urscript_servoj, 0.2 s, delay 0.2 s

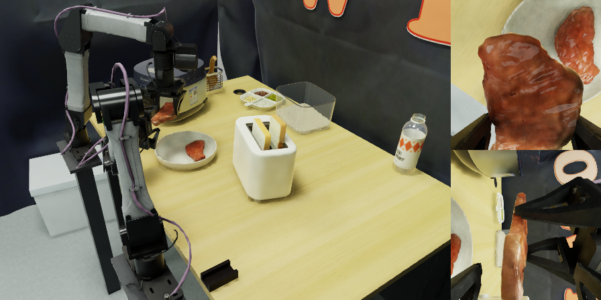R joints 80 112 39 75 48 -90, 197 91 166, 84 53 1, 0 -3 100, 73. L joints -37 101 91 -81 0 -81, 253 126 167, -2 1 -100, 69 -72 -2, 62. Camera -150 -873 697, 44 72 -54, 85 -53 0
servoj([1.3992, 1.9511, 0.6742, 1.3030, 0.8342, -1.5621]) # right
rq_move(47) # right
servoj([-0.6413, 1.7559, 1.5814, -1.4159, 0.0033, -1.4081]) # left
rq_move(80) # left

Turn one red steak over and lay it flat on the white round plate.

servoj([1.3695, 1.9975, 0.7130, 1.2856, 0.7872, -1.5713]) # right
rq_move(44) # right
servoj([-0.6414, 1.7589, 1.5913, -1.4177, 0.0023, -1.4087]) # left
rq_move(91) # left
